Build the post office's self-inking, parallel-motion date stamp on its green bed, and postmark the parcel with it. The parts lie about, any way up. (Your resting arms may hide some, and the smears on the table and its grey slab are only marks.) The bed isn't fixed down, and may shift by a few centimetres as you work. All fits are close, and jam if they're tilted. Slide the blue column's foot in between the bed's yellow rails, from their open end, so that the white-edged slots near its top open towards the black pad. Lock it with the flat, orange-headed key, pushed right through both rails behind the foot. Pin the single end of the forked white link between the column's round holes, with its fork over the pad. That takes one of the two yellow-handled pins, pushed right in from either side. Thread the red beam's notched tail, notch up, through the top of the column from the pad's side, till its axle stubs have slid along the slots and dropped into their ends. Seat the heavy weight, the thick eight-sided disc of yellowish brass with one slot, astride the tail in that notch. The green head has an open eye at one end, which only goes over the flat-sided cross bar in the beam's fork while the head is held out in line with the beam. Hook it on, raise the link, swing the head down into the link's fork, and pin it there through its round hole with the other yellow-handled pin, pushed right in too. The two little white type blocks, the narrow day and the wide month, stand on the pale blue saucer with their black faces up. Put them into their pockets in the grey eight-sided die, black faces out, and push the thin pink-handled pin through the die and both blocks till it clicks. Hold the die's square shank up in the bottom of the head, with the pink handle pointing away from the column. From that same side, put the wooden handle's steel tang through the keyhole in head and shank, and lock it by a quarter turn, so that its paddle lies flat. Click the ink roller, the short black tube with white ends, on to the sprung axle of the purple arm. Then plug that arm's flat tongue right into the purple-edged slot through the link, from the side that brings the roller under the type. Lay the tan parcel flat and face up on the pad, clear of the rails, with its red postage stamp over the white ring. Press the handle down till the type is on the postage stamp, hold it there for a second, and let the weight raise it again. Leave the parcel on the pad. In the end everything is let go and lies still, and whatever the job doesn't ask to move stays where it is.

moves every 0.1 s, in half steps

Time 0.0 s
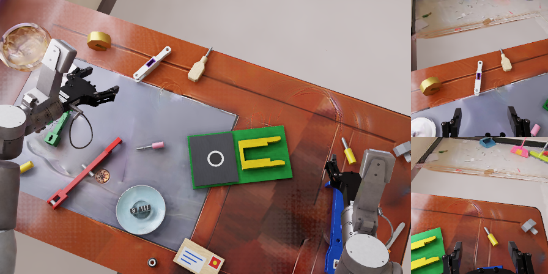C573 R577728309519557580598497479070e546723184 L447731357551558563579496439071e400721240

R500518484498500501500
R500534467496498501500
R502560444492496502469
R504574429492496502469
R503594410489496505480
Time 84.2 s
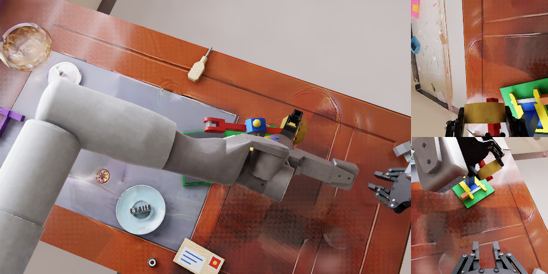C573 R585724298443570542553493585020e606649196 L550734328535578552474562426058e453655304

L495508503e506482498
L500500506
L499502504
L499504502
L497506503
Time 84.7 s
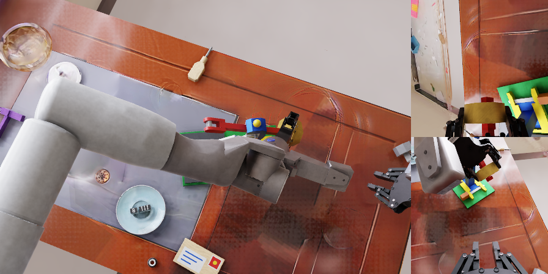C573 R585724298443570542553493585020e606649196 L548737328535578553473562426058e453653304

L497506503e504488499
L497506505e506484498
L500500506
L499502504
L499502502
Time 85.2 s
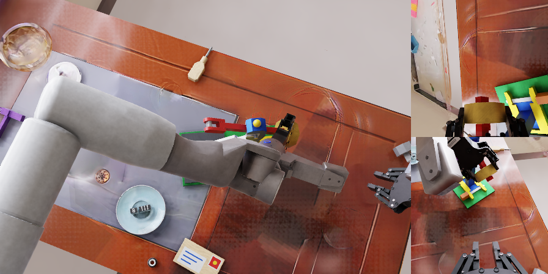C573 R585724298443570542553493585020e606649196 L547739328535578553473562426058e453652304

L497504503
L497502505
L499498504e504490499
L502496506e506490498
L502496506
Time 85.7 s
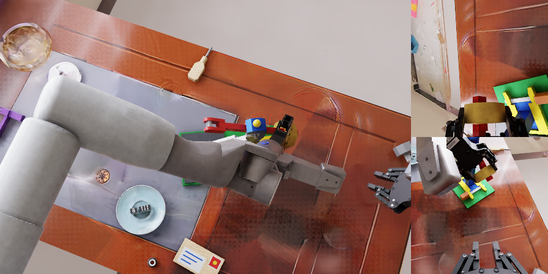C573 R585724298443570542553493585020e606649196 L546740328535578553473562426058e453652304

L501496504
L501496504
L501496504
L501496504
L501496504
L501496504
L501496504
L501496504502500499514
L501496502502500499508
L502498499500500500505
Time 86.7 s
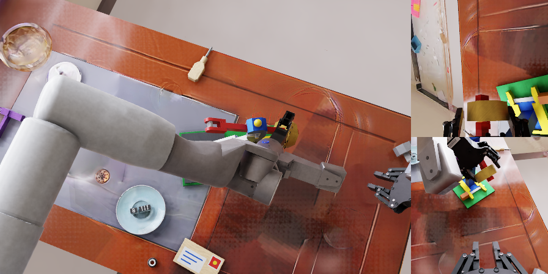C573 R585724298443570542553493585020e606649196 L547739329535577554474563427066e453652304

L499504496
L499504496
L499504496
L494490487
L488474476
L481458468
L480450462
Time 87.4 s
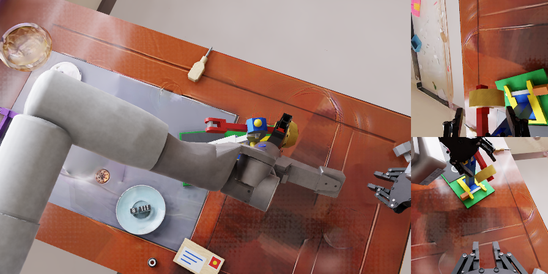C573 R585724298443570542553493585020e606649196 L544733325535577554474563427066e450648305

L479432458498502501462e480450503
L476416455498502501462e479434499
L474390457502502499475
L472384449499502498493
L458386451497496497500
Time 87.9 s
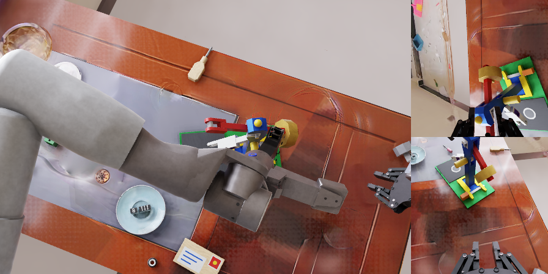C573 R585724298443570542553493585020e606649196 L535709313534578553474562426029e442635305

L444392459495492495500e448398476
L415442493487482489500
L388490523479470485500
L373536536474462488500e381488496
L377548537474462488500e386500491
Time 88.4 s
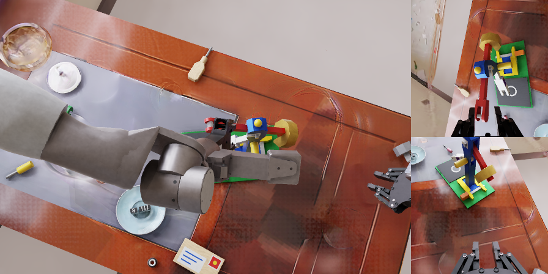C573 R585724298443570542553493585020e606649196 L511702315531582548499550414029e418624303

L375554537475462490500
L377558535474462488500
L378564532474462488500
L380566532475462490500
L382568531475462490500
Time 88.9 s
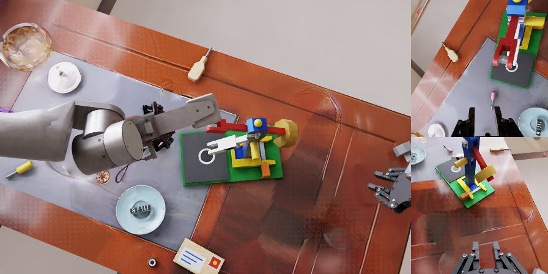C573 R585724298443570542553493585020e606649196 L481716326525588540534531411029e389634297

L384568531477462490500
L384572531477462492500
L384572531480462493500
L386574530480462493500
L388576530481462493500
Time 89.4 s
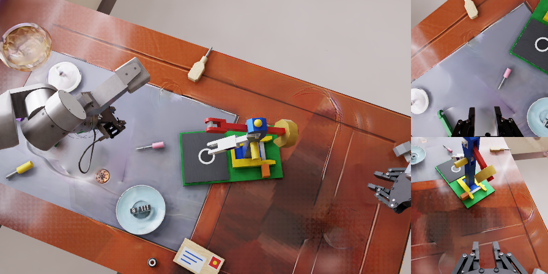C573 R585724298443570542553493585020e606649196 L452732335521592533563513423029e370646284

L386576532482462494500
L388578530482464496500
L388578532485464498500
L390580529485464500500
L399574527487466499500
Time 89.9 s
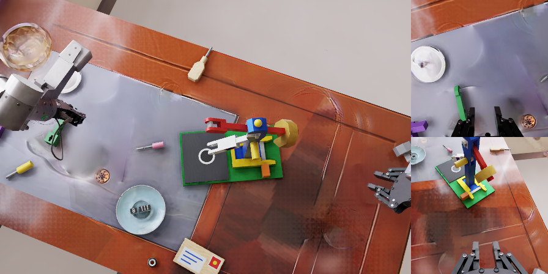C573 R585724298443570542553493585020e606649196 L425750345514595527584503446029e365651277

L411566522489470499500e497518497
L429552515492478500500e500518500
L447542510494482500500
L474524505496490499500
L493510498
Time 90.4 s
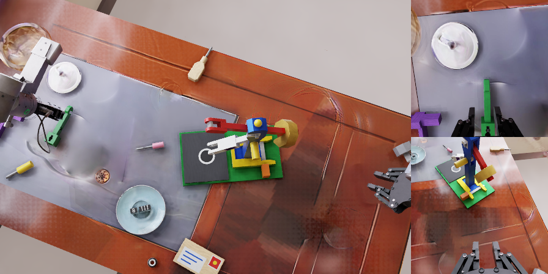C573 R585724298443570542553493585020e606649196 L411760349510596525591501460029e365653278

L505504495
L502504493
L502504493
L503504495
L503504495
L503504495
L502504493
L502504493
L503504495
L503504495
L501502496
L501502496
L501502496
L501502498
L501502498
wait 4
L503518497
L505536497
L505546495
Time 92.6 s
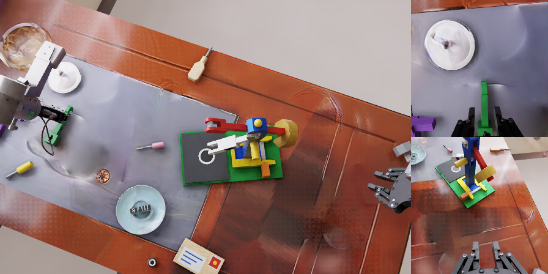C573 R585724298443570542553493585020e606649196 L413764348511596524592500460029e366654280

L503546495498502501500
L502538499
L499530502
L502524506
L501524504
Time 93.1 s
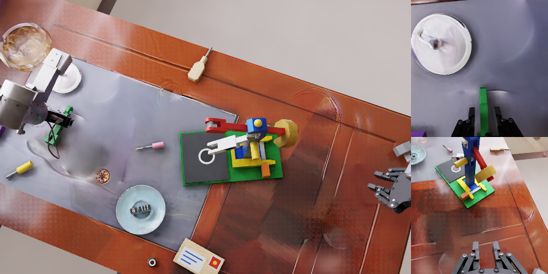C573 R585724298443570542553493585020e606649196 L414772349511597524591500459029e370655284

L501518504
L500512500
L501506502500500500472
L500502500500500500472
L500500500500500500484
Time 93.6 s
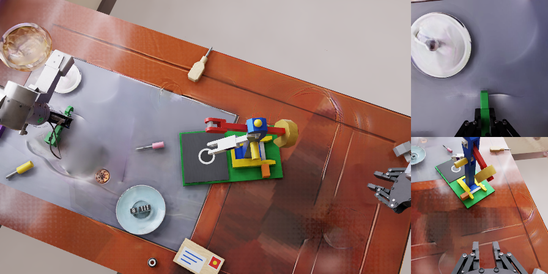C573 R585724298443570542553493585020e606649196 L414775349511597523591500459012e371656285

L500500500500500500490
L500500500500500500489
L500500500500500500489
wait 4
R476496504495504505500 L500480500
R453492508492510508500 L500458500
R419484515489514513521 L519438503505502495490
R397476517487518520521 L538428502507504488490
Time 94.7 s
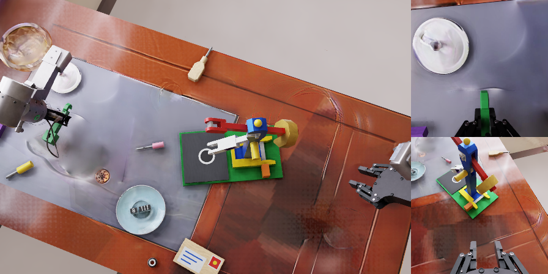C573 R573723300441569543562504579033e606649197 L416766348513596523591498458012e368654282

R377474518483520523514 L569418496512510476490
R364472519481522524500 L592412494516512467490
R356472520481520524500e500514525 L607408490517514464490
R355476516482520525500e499520533 L607406490517514464490
R355478516482522527500 L609406490517516462490
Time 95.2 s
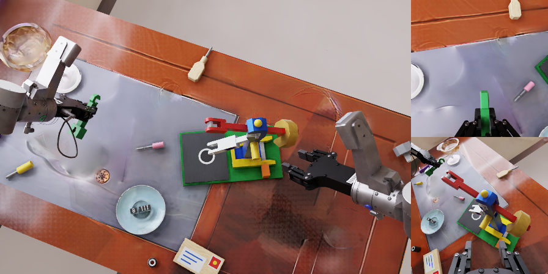C573 R540716307437562547574531559041e605650203 L440745345543584532581478446012e361653272

R357480513480522526500 L607406490519516462490
R355476514479520524500 L607406488519514464490
R355478514479520524500 L606406484517514464490
R355476516480520526500e476534583 L596414487516514467490
R355478514480522526500e469544587 L586424490515514469490
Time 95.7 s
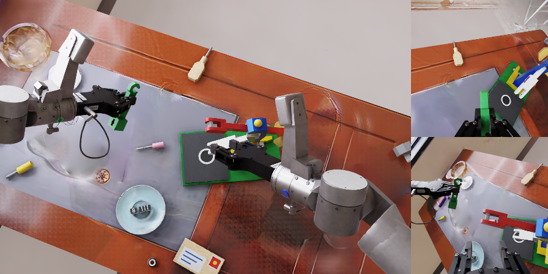C573 R505710313435556551575557532041e601655221 L467722342572560536564464432012e360653270

R354490520484520525500 L568442490510510477490
R355504524485514521500 L551456491508508483490
R382530538489508511500 L528476495504504493490
R405550546495502505500e431572574 L510492497
R434552540e444570546 Le499510496
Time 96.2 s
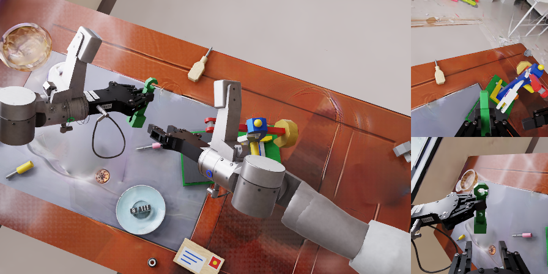C573 R477715322434553554571568519041e587666242 L475715341579551535557461428012e361653272

R449544528 Le499510496
R476522517
R491506504
hold
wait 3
R485508506
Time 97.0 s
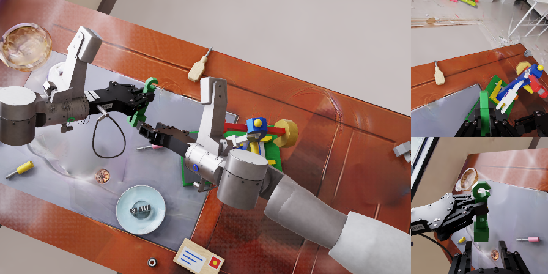C573 R472719325434553553570569519041e582671247 L475715341579551535557461428012e361654272

R474514513500498500500
R470518512
R473518513
R476516512e476522511
R481514513e479522508
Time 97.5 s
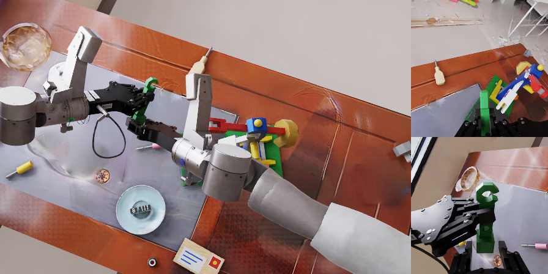C573 R466723329433553553570569519041e576674250 L475715341578551535557461428012e361654272

R483514513
R483512513
R487508507
R493506504
R496504501500498500471
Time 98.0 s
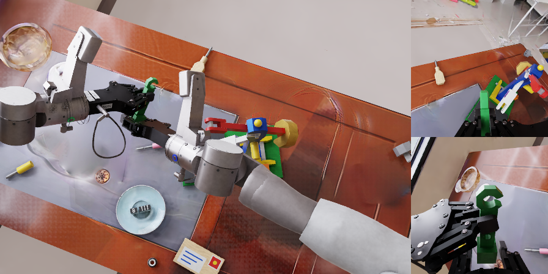C573 R463725331433553553570569519036e573676252 L475715341578551535557461428012e361654272

R498502501500498500471
R500502500500500500481
R500502500500500500486
R500502500500500500486
R500500500500500500486
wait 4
L500500500500500500514
L500500500500500500512
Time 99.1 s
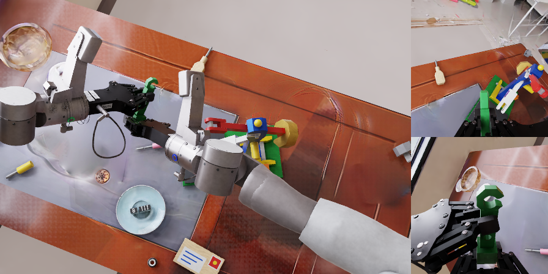C573 R462725331433553552570569520026e573676252 L475715341578551535557461428017e361654271

L500500500500500500509
hold
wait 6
L484490494
L468478488
R511488495499508513490 L461472486
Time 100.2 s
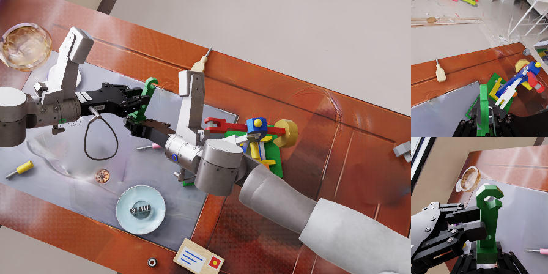C573 R463724331433551553569570519026e573678251 L471712339578552534557461428022e359654267

R520476490498516525490 L461472486
R534464481495526543490 L477482492
R540454473492532556490 L494492500
R550450468490536563490
R551446466491538567490e522584395
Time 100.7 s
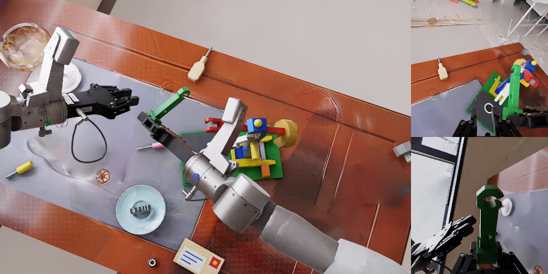C573 R472712327433522570533594502026e582689235 L467709337578551535557461428022e357654261

R553444465491540569490e504590389
R554448463490542571490
R552448463490540571490
R550446464489540569490
R540460487491534560490e424582417
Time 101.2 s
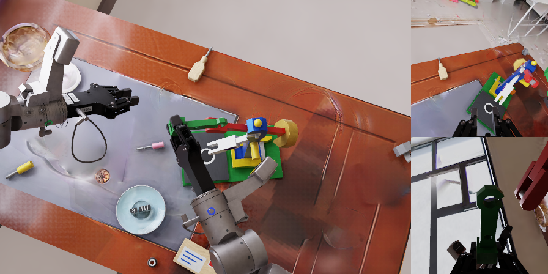C573 R486696320459492591471595495026e577707213 L467709337578551535557461428022e357654261

R522474506493528552490e399582432
R510502530494518531490
R490518542496504509490
R494512531e466516503
R499500513e477512492
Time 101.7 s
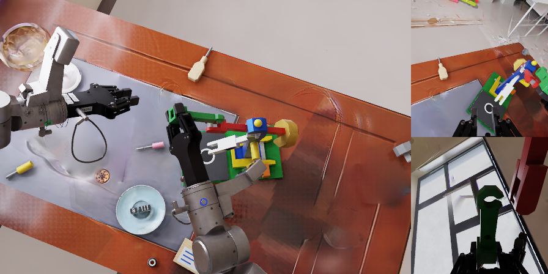C573 R486696326469489594454589495026e563718207 L467709337578551535557461428022e357654261

hold
hold
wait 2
R499502496502498501490
R498506492
R498510494
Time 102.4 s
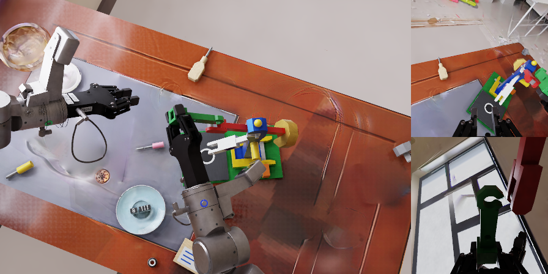C573 R486696325469488594453588496026e561719206 L467709337578551535557461428022e357654261

R497508497e477512477
R498508499e472514474
R500510500
R498508501
R496506501
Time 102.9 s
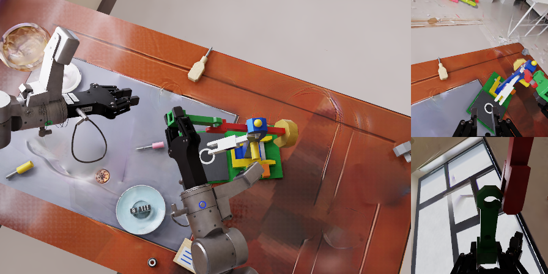C573 R486698325469488594453588496026e557720202 L467709337578551535557461428022e357654261

R494510500e482508486
R491512498e479508483
R496514499
R496512499
R494512500
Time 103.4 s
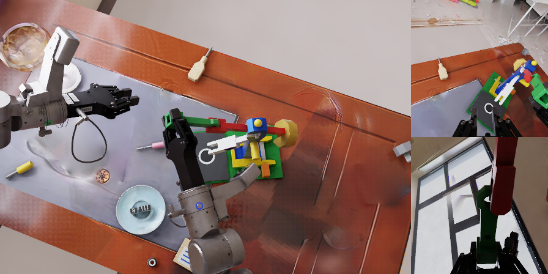C573 R484701325469488594453588496026e554722201 L467709337578551535557461428022e357654261

R494510500
R496508499
R496506499e489504490
R498506499e489504490
hold
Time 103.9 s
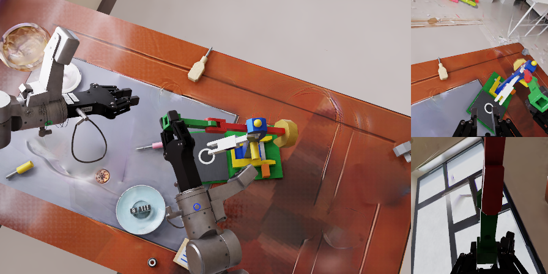C573 R483702325469488594453588496026e553722200 L467709337578551535557461428022e357654261

hold
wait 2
R494510500502498485490
R489522499502498470490
R492526500503500464490
R492526500503500464490
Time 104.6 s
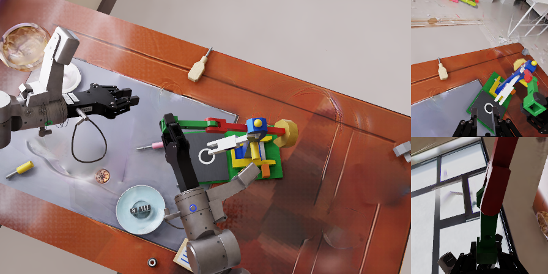C573 R482707325466493594472596497026e556721202 L467709337578551535557461428022e357654261

R492528500503500466490
R494528500503500466490
R496528501503500464490
R498528501503500464490
R500528500503500466490e513494511
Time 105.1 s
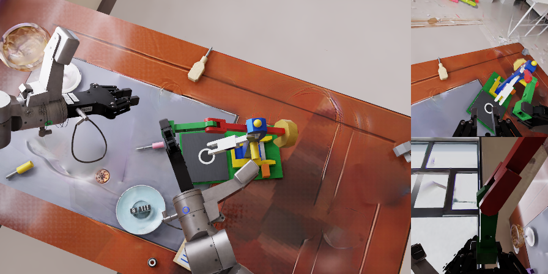C573 R480714324466501594504600500026e561719207 L467709337578551535557461428022e357654261

R502528501503500466490e511494510
R504528501503500464490
R506528500503498464490
R509526502503500466490
R511528501503500466490
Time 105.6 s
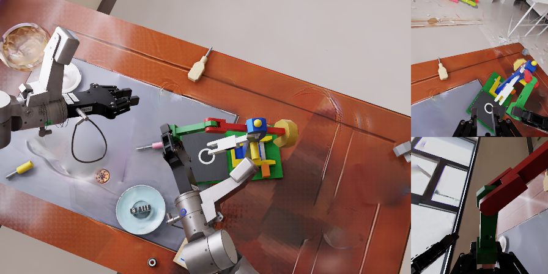C573 R482722325468509594535594503026e564717211 L467709337578551535557461428022e357654261

R511526501503500464490
R513526503503500464490
R515524502503500466490e510494506
R517524502503500464490e509494504
R517522502502500468490
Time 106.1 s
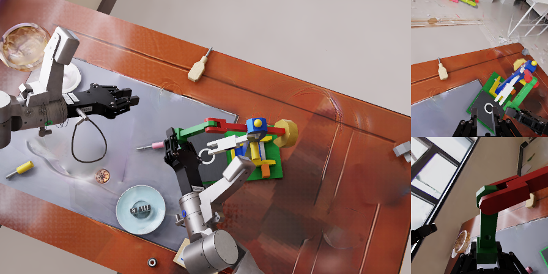C573 R485728325472517595563577505026e566715213 L467709337578551535557461428022e357654261

R515518502502500475490
R513514503503500479490
R508508500501500487490
R508508500501500487490
R513510501502500483490
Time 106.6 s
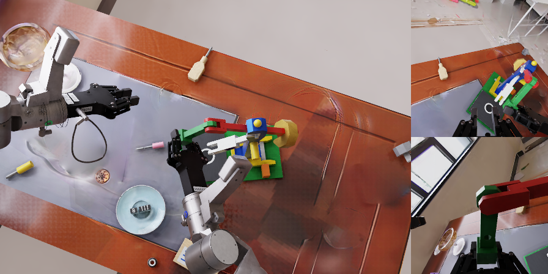C573 R488731325475519595575566506026e568713215 L467709337578551535557461428022e357654261

R513510501501500481490
R513510501502500483490
R507506502500500492490
R504504501
hold
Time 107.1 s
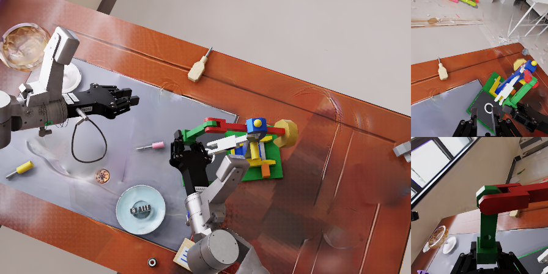C573 R490732326477521595580559507026e569712216 L467709337578551535557461428022e357654262

hold
L513500493503510505500
L525502485507520513500
L543500476511530520506
L554500471514536523506
L569496463520544528500
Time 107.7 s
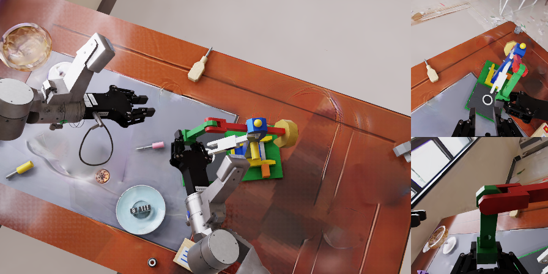C573 R490732326477521595580559506026e569712216 L477711331576562522543478413027e361653271

L576498459521550534500
L575496462520546530500
L564496469517540526500
L549500473512532522500
L539498481510526516500e542498543
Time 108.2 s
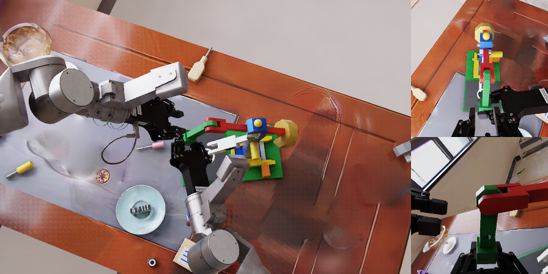C573 R490732326477521595580559506026e569712216 L492711323563577507511500401027e374649289

L518498491506514509500e522506521
L509500496
hold
hold
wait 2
L509512502498498499500
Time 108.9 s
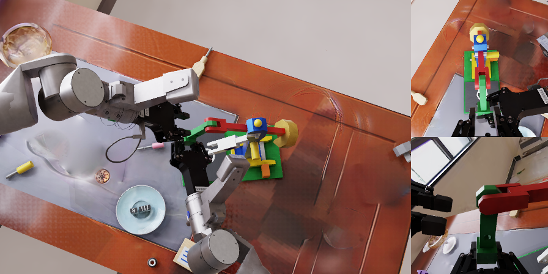C573 R490732326477521595580559506026e569712216 L494711322562578506508501400027e377650292

L521524503
L527530499498502499500
L525530500
L519528501
L516524500
